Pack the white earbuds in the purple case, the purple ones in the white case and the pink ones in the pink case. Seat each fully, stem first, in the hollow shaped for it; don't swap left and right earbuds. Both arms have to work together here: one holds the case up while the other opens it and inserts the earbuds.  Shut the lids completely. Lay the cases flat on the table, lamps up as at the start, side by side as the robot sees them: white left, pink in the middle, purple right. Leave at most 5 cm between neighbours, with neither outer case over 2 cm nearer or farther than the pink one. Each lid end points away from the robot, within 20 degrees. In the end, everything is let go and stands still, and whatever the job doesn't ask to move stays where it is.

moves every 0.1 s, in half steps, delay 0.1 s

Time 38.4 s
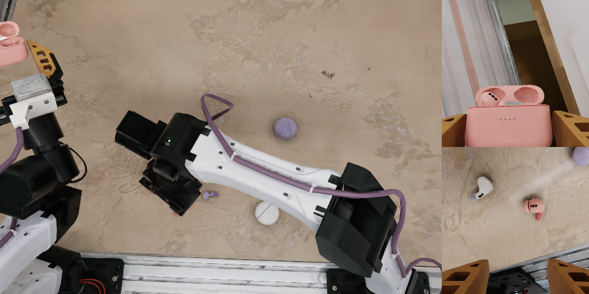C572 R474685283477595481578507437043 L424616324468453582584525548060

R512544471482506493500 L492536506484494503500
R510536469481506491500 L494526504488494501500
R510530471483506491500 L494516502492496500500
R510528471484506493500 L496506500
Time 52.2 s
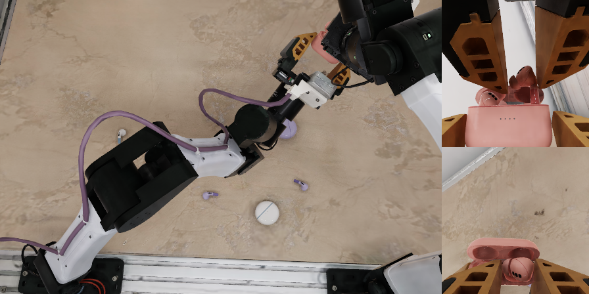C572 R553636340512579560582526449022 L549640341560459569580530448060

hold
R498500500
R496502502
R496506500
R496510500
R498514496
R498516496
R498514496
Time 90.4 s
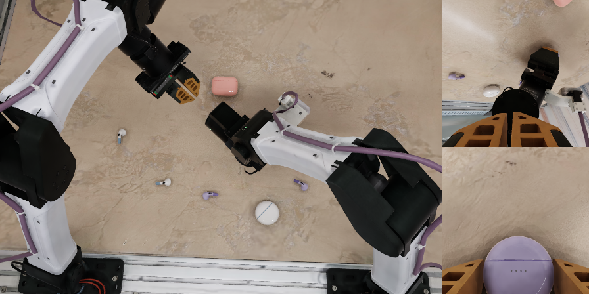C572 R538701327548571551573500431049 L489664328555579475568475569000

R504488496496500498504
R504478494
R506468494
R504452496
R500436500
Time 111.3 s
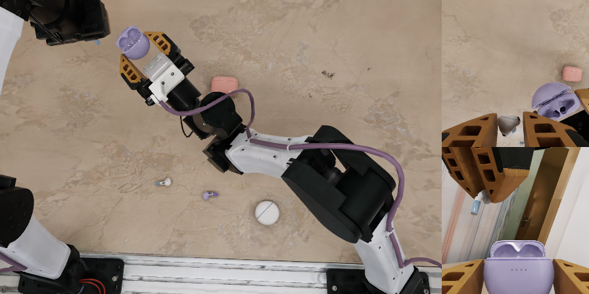C572 R463642344433467566574469560049 L451631343509591540598486511015

L552470537532482492500
L536514532520486497500
L528522526518488499500
L517498523524490497500
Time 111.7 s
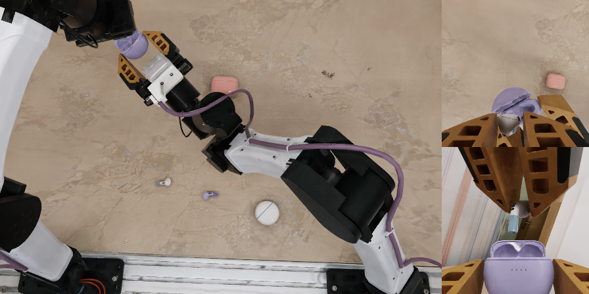C572 R463641343433466565574469560049 L460632343509590544597483515015

L513476521528492496500
R502496500 L511462519528496494500
R502492500 L513460519526498494500
R502494500 L511460519524498495500
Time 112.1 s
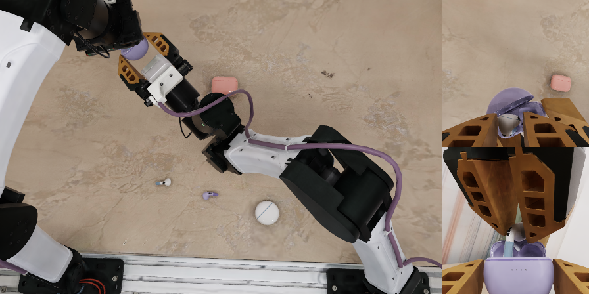C572 R463642343432466566574469560049 L460638343506590543597485518015

R502494500 L511460519524498495500
R502494500 L511460519522498495500
R502494500 L511460517522498495500
R502494500 L507462518520498495500
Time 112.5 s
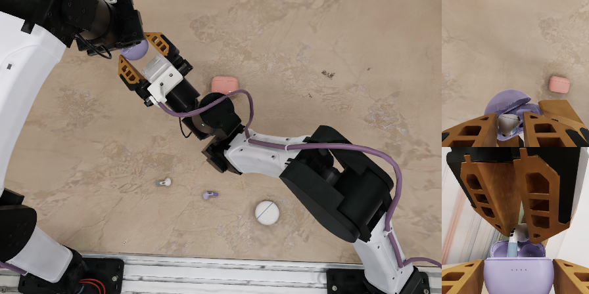C572 R463642343432466565574469560049 L461637344506589545597484517015

R500496500 L505464516518498495500
L505474516514498495500
L501488510508498500500
L498498506
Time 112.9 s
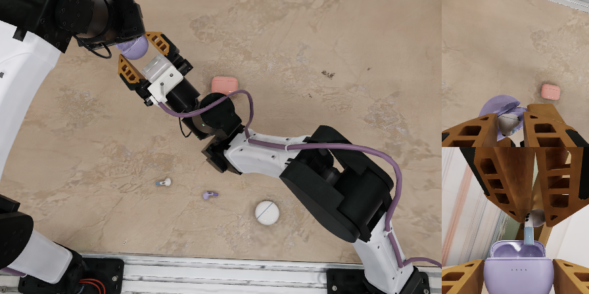C572 R463641343433465565574469560049 L462633345509585552597480516015

L496502502
L496504500
L498504498
L498504498
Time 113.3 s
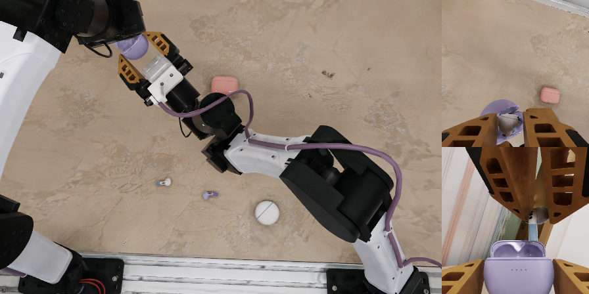C572 R463641343433465565574469560049 L462632346508584553597480517015

L498504498
L498504498
L498504498
R502496500 L498504498
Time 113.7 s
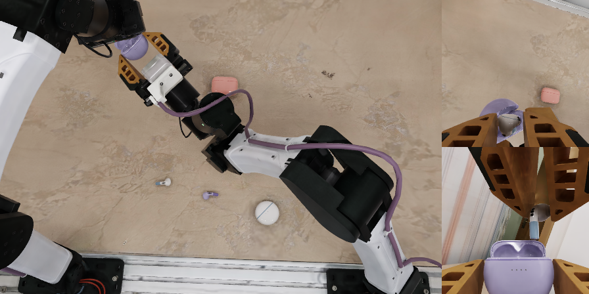C572 R463642344432466566574469560049 L462632346508584553597480517015

R502496500 L498504498
R502496500 L500504498
R502494500 L500504498
R502496500 L500504498
R502496500 L498504498
R502496500 L498504498
R502496500 L496508500490504501500
R502496500 L494512502484508499500
R502496500 L498510504484508499500
R502496500 L502514506488508499500
R502496500 L510522499488508499500
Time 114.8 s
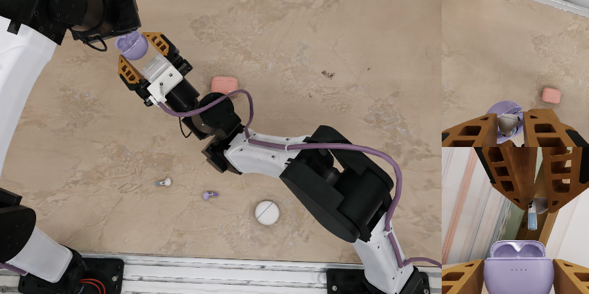C572 R463642344432466566574469560049 L461631347508585552597481517015

R502496500 L514524497490508499500
R502496500 L516528495490508499500
L516534493490508501500
L514532495490508499500
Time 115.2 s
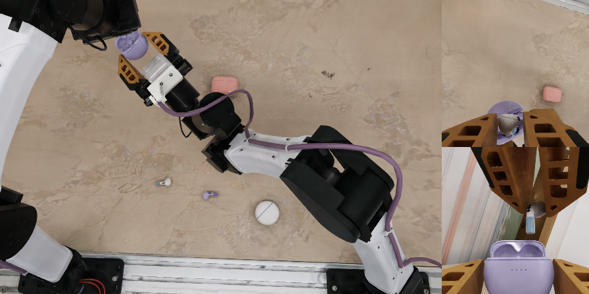C572 R463642343432466566574469560049 L461632347508586551597481517015

L514522499492506498500
L516510501496506496500
L514508501498506496500
L514508501498506496500
L514508501496506496500
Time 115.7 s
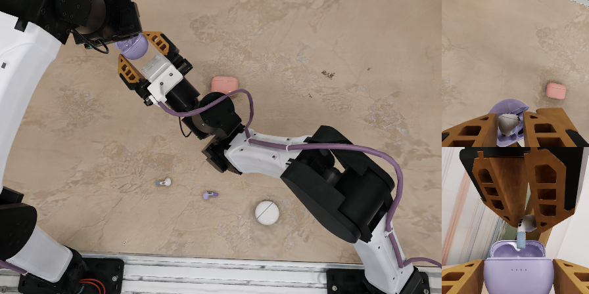C572 R463641343432466565574469560049 L461635346507587548597483517015

L514508501498506498500
L512508503
L508508504
L504508504
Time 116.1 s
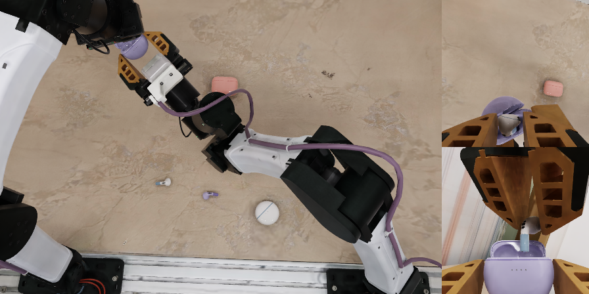C572 R463641343432466565574469560049 L462635346509587548597481515015

L502508506
L500506506
L500506506
L500502502
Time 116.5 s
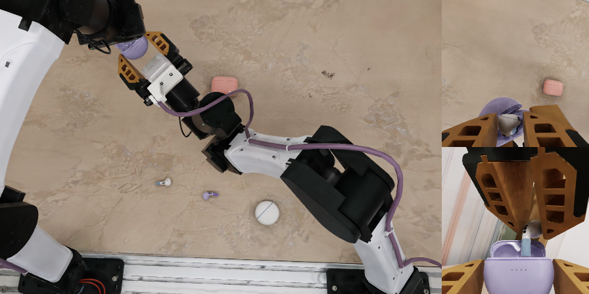C572 R463641343432466565574469560049 L462635346509588547597482515015

hold
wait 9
L498488502
L496480504
L498486502
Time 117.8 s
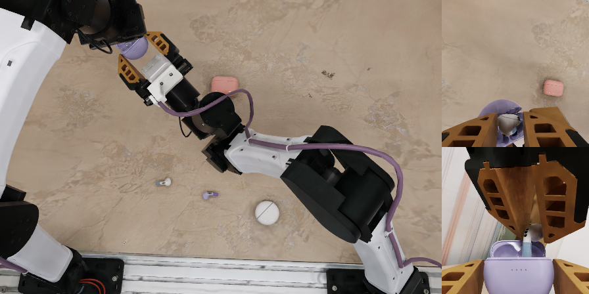C572 R463641343432466565574469560049 L463636346510588547597482515015

L498496498
L496506492
L496506492
L496506492
L496504494
L496504494
L496504494
L496504494
L496504494
L496502494
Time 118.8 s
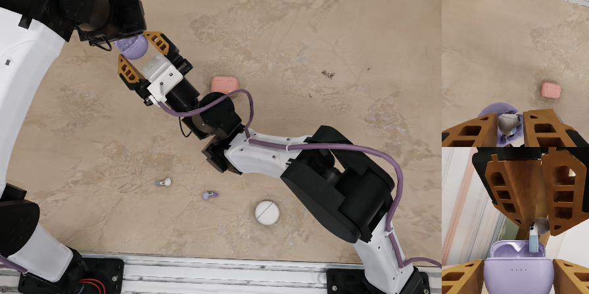C572 R463641343432466565574469560049 L463634347510587548597481514015

L498502496
hold
hold
hold
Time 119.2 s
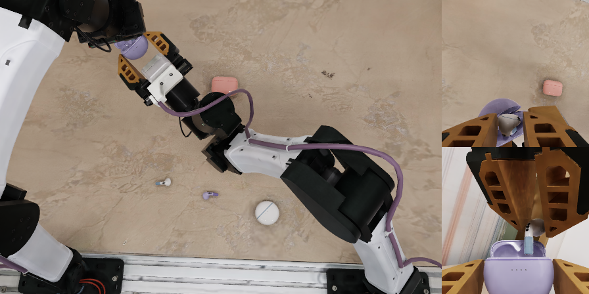C572 R463641343432466565574469560049 L463635346509588547597482515015

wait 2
L502500504
L504502506
L506504504
L508508504
L508510500
L508510496
L508512494
L508504496
L508500496506498496500
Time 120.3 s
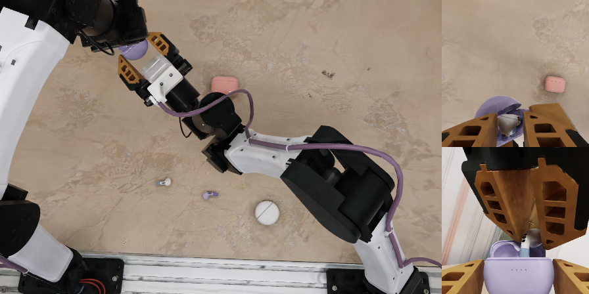C572 R463642343432466565573468560049 L463637345509589545598483514015

L506496496508498496500
R500496502 L506494496508498496500
R500494500 L508496496508498496500
R500492500 L508494496508498498500
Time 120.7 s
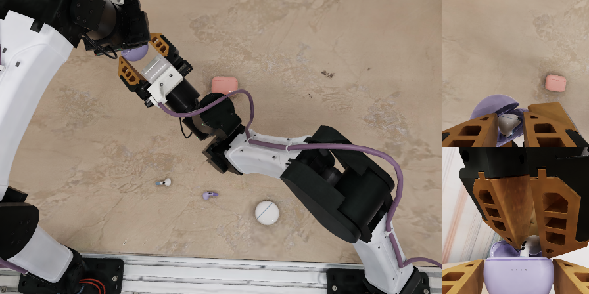C572 R463642343432467565573468560049 L464639345509589544598483514015

R500492502 L508494496506498498500
R500494500 L508494496506498498500
R500494500 L508494496506500498500
R500492500 L508494496
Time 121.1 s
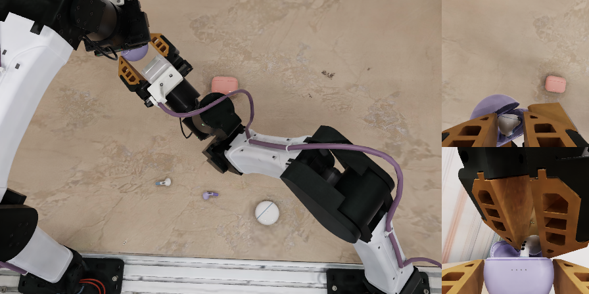C572 R463642343432467565573468560049 L464639345509589545597483515015

R500492500 L508494496
R500494500 L508494496
R500494500 L506494498
R500494500 L506496498
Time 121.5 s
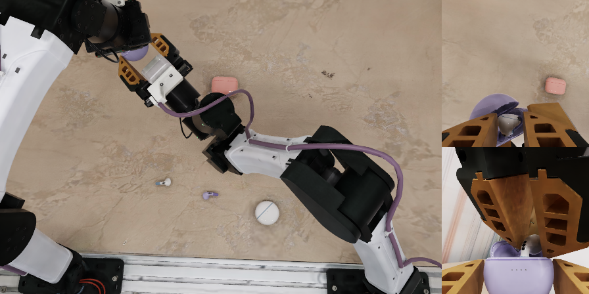C572 R463642343432467565573468560049 L464639345508588547597483515015

R500494500 L504498498
R500494500 L504498500
R500496500
hold
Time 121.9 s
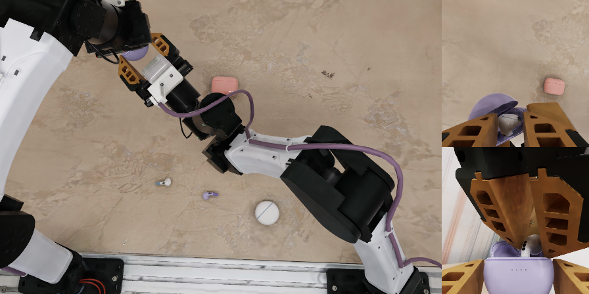C572 R463642343432467565573468560049 L464639345509588547597482515015

hold
R498496500
hold
R500496500
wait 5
L502500498498500498514
L502500498498500498506
hold
R496498498
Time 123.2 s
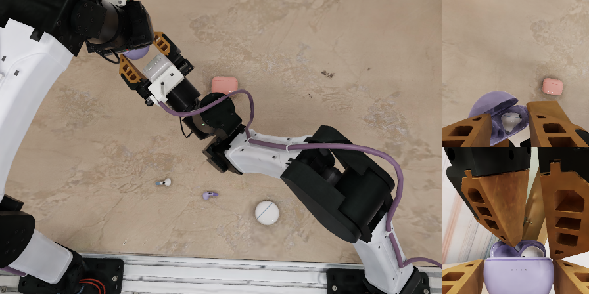C572 R463642344433467566574469559049 L465639345509587548597482515025

R496498498 L494502498
R498498498 L492502500
R498500496 L492504498
R498502496 L490508495
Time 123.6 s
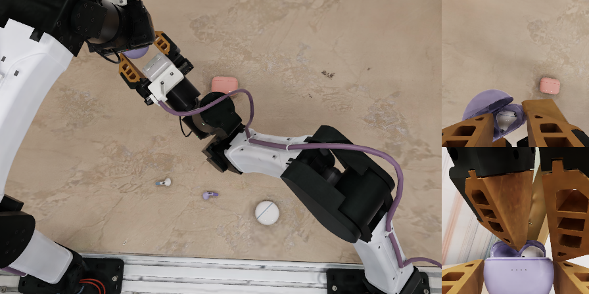C572 R463641344433466566574469559049 L466638344511587548597480514021

R498506498 L488510493494498506500
R498504498 L485498491494498506500
R498504498 L483488489494498506500
R493504490500492500500 L479480485494498506500
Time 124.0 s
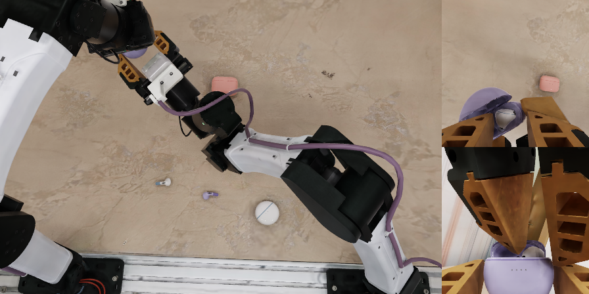C572 R463641344433466565574469560049 L466638344511588547597480514021

R487506483500486500500 L479480485492500508500
R512508505502476498500 L476464493496504508500
R542510530502468498500 L472446502501508510500
R580514567502466498500 L475470491497524520500
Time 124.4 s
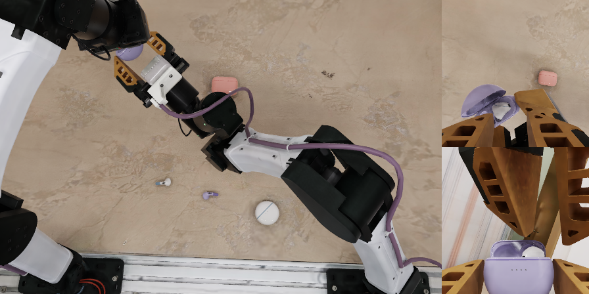C572 R462638341427462557569467565049 L465631341512588546597480513021

R616518605500470498500 L475506475492538533500
R612522606498476498500 L483570445477558545507
R589530591498478498500 L490604428471574554507
R539554552490480495500 L495620412467586556509
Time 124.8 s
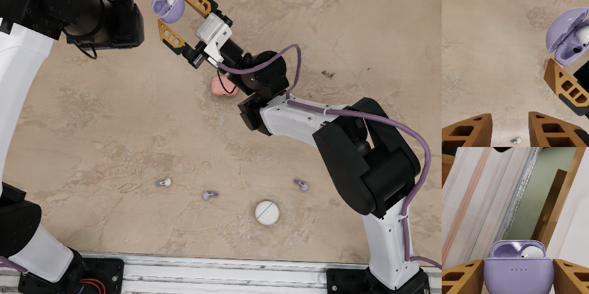C572 R482631357424455547564464568049 L463632337509592539600492495025

R501572522483484491500 L497606408471592552506
R484574507481488489500 L495596414475594546506
R487568511481494491500 L491596420476596543500
R489566517482498493500 L494602426476596541500
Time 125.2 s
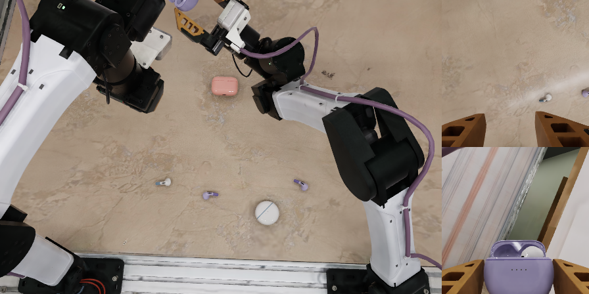C572 R486631360421454540559461571049 L465653320499599513587507452034

R491566519480500493500 L496604432476598541500
R493560518482500493500 L496604434476596537500
R495544514486502495500 L496604434474594538500
R499528510490502497500 L495600444476584533500
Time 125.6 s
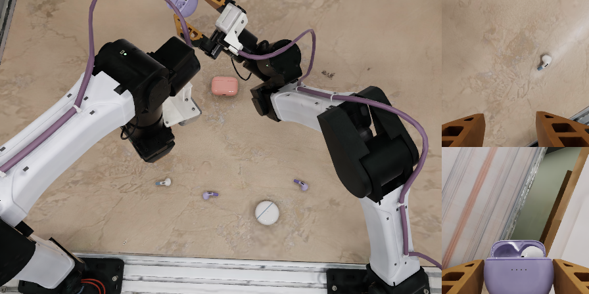C572 R485636361419457541557463574049 L467670304485599498554507416035

R498518508492502496500 L497598454478572531500
R500514506494502498500 L498590474483552525500
R500512504 L497580486489536521500
R502508502 L494560500497522514500
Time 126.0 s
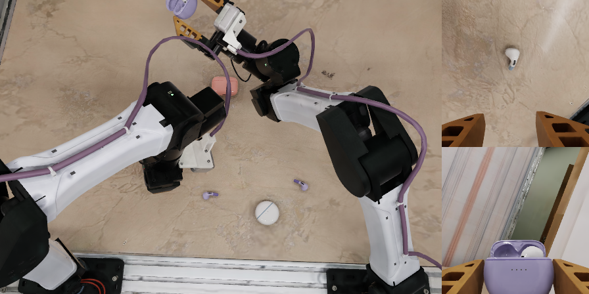C572 R484638362419459542556465575049 L469683295473596493525500403035

R502508502 L490546505499514514500
R502506502 L486530507501510512500
L482522505501508512500
L478516503501508512500
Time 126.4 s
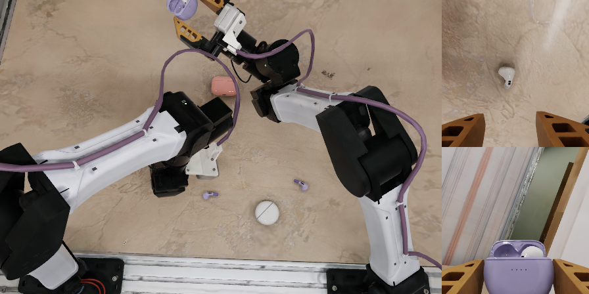C572 R484639362419460543557466575049 L471689294471595492519498402035

L476514501501508514500
L476512501501508514500
L476512501501508514500
L480510501499506512500
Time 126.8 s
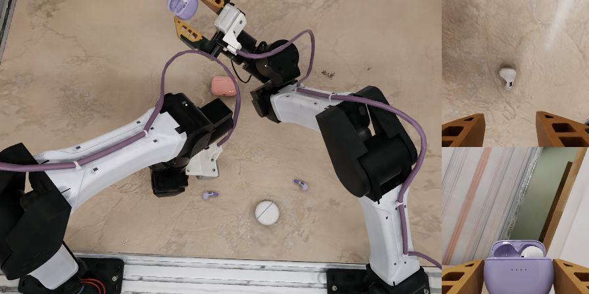C572 R485639362419460543557466575049 L470690294470595493518499402035

L486508503498504508500
L492504500
L494500500
hold
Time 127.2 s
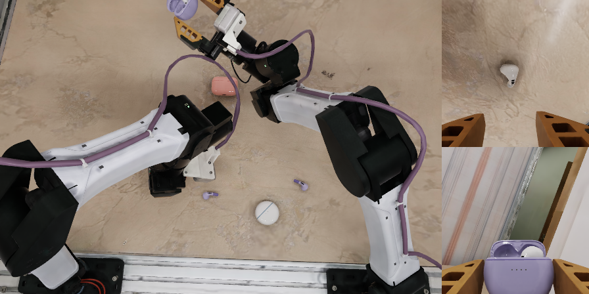C572 R485639362419460543557466575049 L469691295466594494515499401035

hold
hold
L514522503502496498495
L531544510504494496495
L529558508502494498495
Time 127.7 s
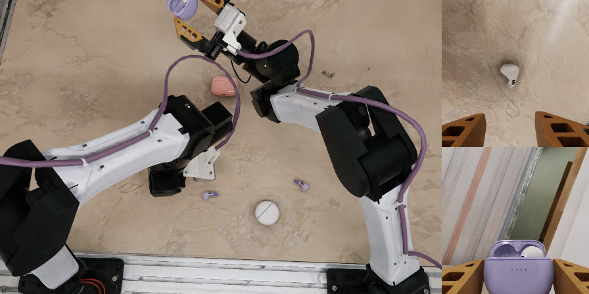C572 R485639362419460543557466575049 L469692295465594494515499401032

L524562505502494498500
L516544499502494498500
L512530499502494496500
L512516499504494496500
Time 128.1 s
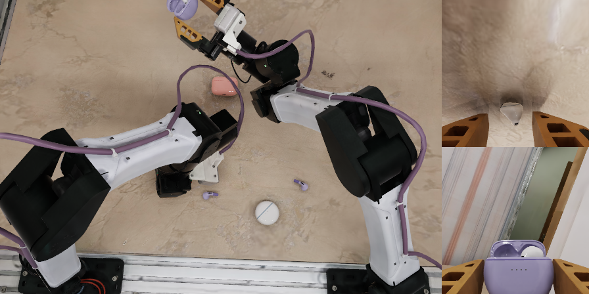C572 R485639362419460543557466575049 L470701295464593493515498401029

L510510499502494496500
L510506499502494496495
L508504498502494496495
L508504498502494498494
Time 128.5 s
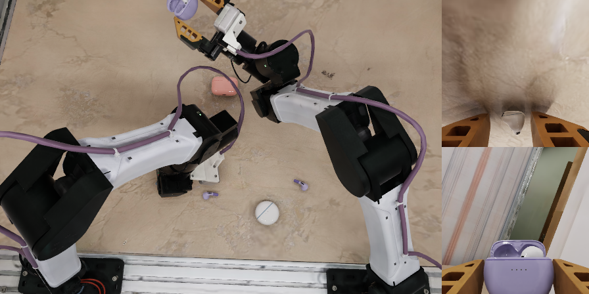C572 R485639362419460543557466575049 L471702296464593494515499401026

L508504498500494498494
L508504498500496498494
L506504498500498498494
L506502496498498498494
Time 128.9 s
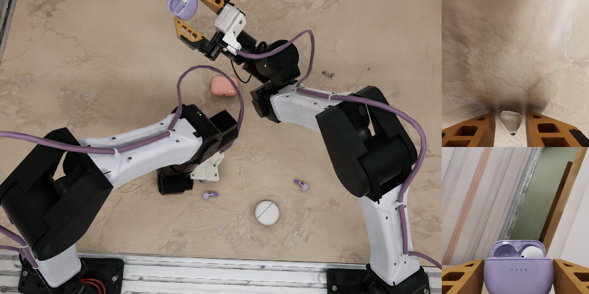C572 R485639362419460543557466575049 L471702296464593494517500401019

L504502494498498498494
L502496494496498498494
L500490492496500500495
L500478492496500500495
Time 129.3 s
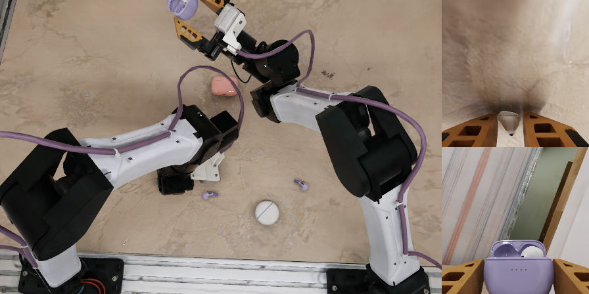C572 R485639362419460543557466575049 L471702296464593494517501401015

L498466492494500500507
L498452492
L498436494
L500430498500500498500
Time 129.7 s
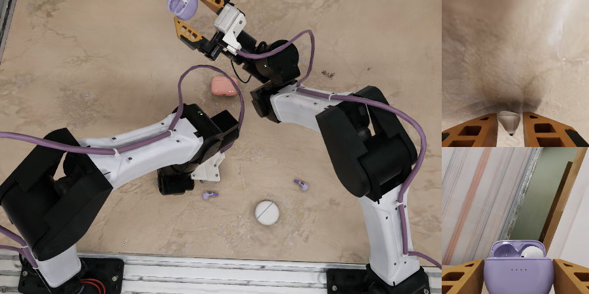C572 R485639362419460543557466575049 L471701295464593493518499402015

L500428500
L498436498
L498446498
L494454496
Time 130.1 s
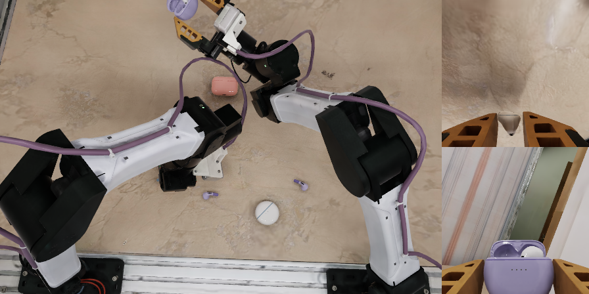C572 R485639362419460543557466575049 L472697296464593493518499402015

L494458496
L496458496
L496460498
L498464498
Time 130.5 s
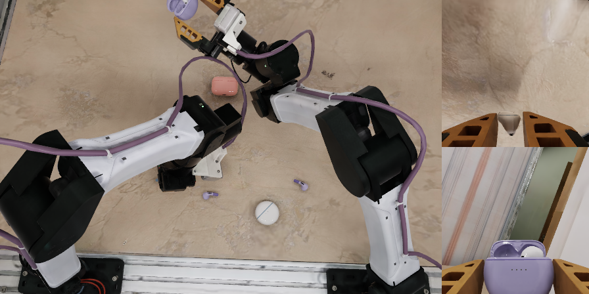C572 R485639362419460543557466575049 L472695296464593492518499402015

L496478498
L496492496
L496500498
hold
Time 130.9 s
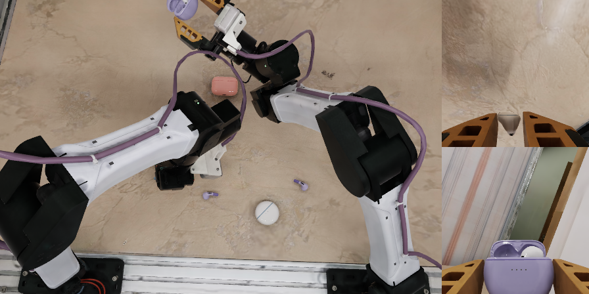C572 R485639362419460543557466575049 L472691296465594493518499402015

hold
L502504502
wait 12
L475490511502486494500
L449478521503470488500
L408458535509448481500
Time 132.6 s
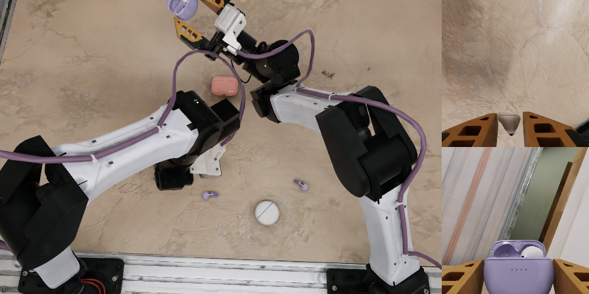C572 R485639362419460543557466575049 L470690296466594491521499402015

L378442541517436477500
R504498508500506500500 L368434546521430475500
R509498514502512500500 L370436544521428477500
R488502507504524502500 L372440542521424481500
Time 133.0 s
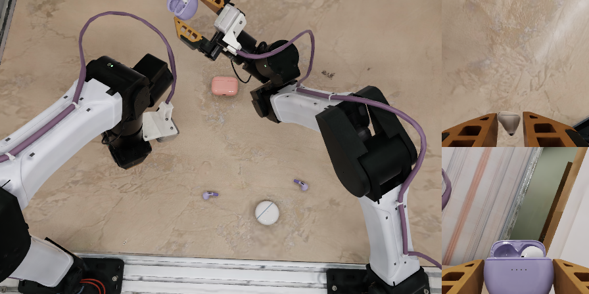C572 R485639362419460544557466574049 L451681306481598491555502416015

R466508500504534502500 L372440542523422483500
R431518484504542500500 L379426549529412482500
R408528473504546498500 L385412559537404482500
R402532474504552496500 L408404563539396484500
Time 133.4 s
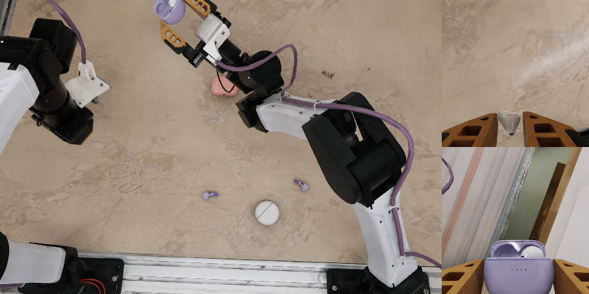C572 R476640359425458551565466568049 L428672315493600497587505450015

R407528481506556496500 L428404562539392482500
R411514489508556498500 L458406563537390482500
R413506489508554500500 L478414561535386478500
R427504490506544500500 L510420564533386474500
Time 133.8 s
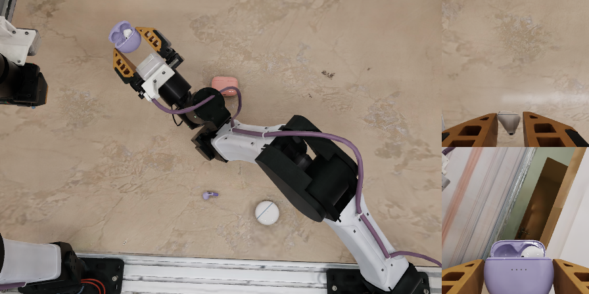C572 R459647350433458561574464556049 L416658325496599516600504496015

R437504490504536500500 L532426564532386470500
R470500506502528498500 L554426565532390462500
R493494518502522496500 L570422568534394458500
R507492524502516496500 L566422572535404454500
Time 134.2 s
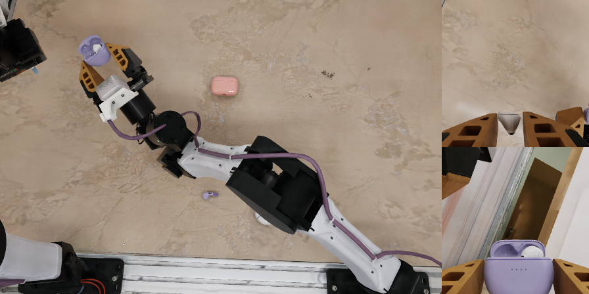C572 R445649344443455569582464544049 L421643336498594533586485549015

R507488522502512496500 L561422577535412454500
R505488520502508498500 L552458563530432462500
R503490518502506498500 L547486553524448471500
R503492516 L536524536515466481500
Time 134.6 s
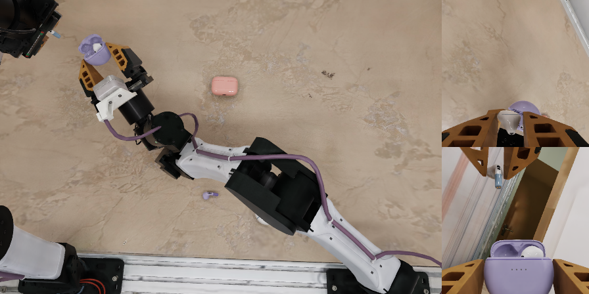C572 R445648345446455570584463541049 L432634343502589545558462572015

R503498514 L528544526512478491500
R505504512 L515538519512486497500
R502506508 L509514518516490501500
R502502502 L501482522524492503500
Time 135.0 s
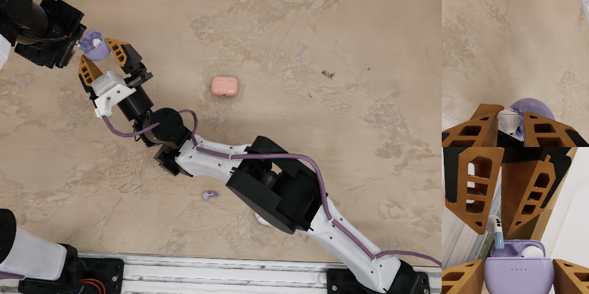C572 R445647346446455571584462539049 L438644344504592540550464579015

L495470522524492503500
R500496496 L493468520522492503500
R500496496 L493472518520492505500
R500496496 L491474517518494505500
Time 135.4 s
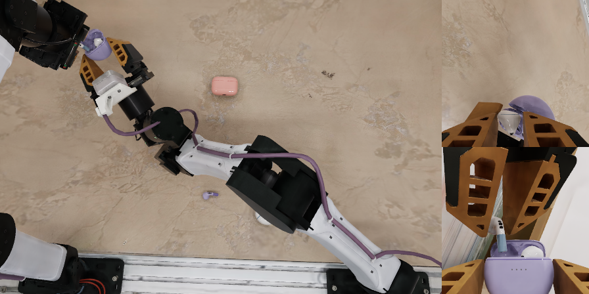C572 R446648347446455571584462539049 L439645344504591541548462579015

R500496496 L493474516518494505500
R500496498 L493478514516496503500
R500496498 L497484512512496501500
R500496498 L499494510506498502500
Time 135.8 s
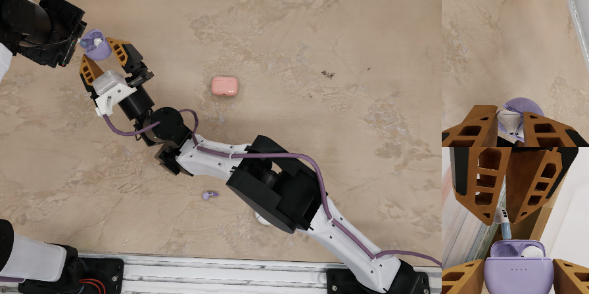C572 R446648347446455571584462539049 L438642345502588547547458577015

R500496498 L500500506
L500504504
R500496498 L500504500
L500504500
